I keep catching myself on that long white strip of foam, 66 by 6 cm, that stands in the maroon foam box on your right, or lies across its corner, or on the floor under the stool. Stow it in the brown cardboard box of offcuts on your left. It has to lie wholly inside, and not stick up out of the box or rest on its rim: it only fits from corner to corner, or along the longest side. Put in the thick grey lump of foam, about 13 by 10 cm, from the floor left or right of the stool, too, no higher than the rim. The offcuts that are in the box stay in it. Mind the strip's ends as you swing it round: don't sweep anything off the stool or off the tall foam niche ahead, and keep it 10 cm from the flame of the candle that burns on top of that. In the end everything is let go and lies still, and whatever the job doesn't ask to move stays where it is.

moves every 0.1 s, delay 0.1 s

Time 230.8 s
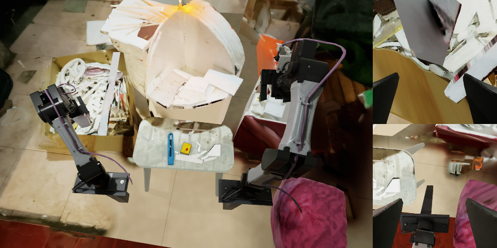C562 R580667366500588547600501497087 L343778408477589539585499553087

L498451504
L494459511506500504500
L495475509505500503500
L498485504
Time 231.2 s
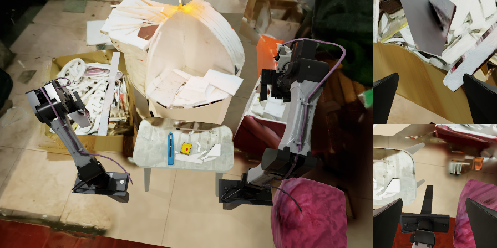C562 R580667366500588547600501497087 L343770408477589539585499553087

L498486504
L498486504
L498486504
L498488504
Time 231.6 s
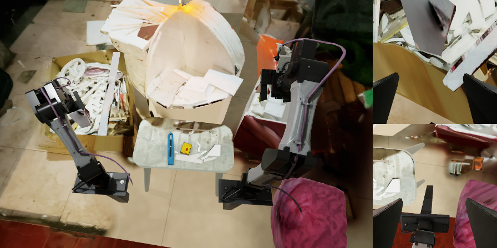C562 R580667366500588547600501497087 L343768408476589539585499553087

L499493503
hold
hold
hold
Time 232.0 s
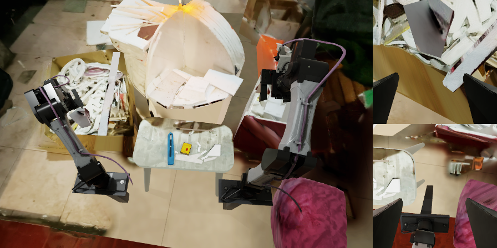C562 R580667366500588547600501497087 L342766409476588541585499553087

hold
hold
hold
hold
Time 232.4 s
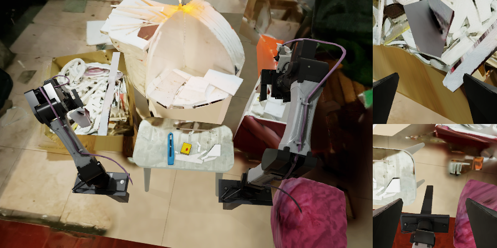C562 R580667366500588547600501497087 L342766409476588541585499553087

hold
hold
hold
hold
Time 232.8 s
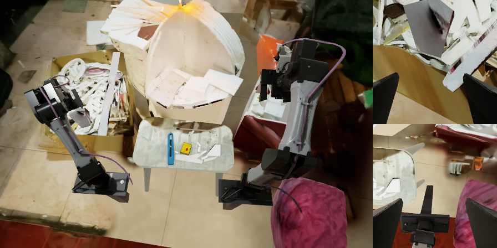C562 R580667366500588547600501497087 L342766409476588541585499553087

hold
hold
hold
hold
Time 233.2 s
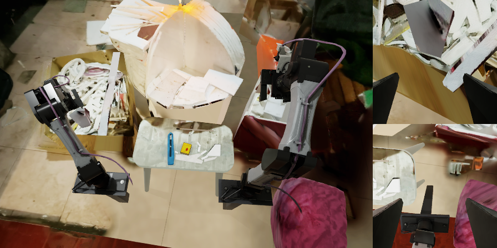C562 R580667366500588547600501497087 L342766409476588541585499553087

done
